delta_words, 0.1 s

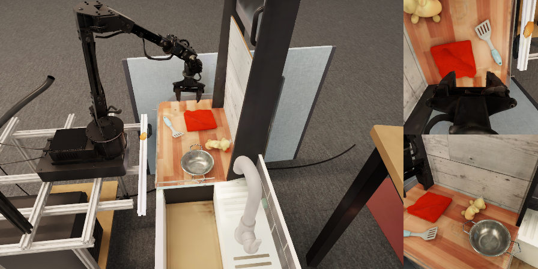R -39 519 696, -6 99 9, -100 -6 1, 51. Camera 628, 0 70 71, 100 -1 0

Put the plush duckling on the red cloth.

R right 13 down 4 near 16 tipnear 1 cw 9 tipright 1
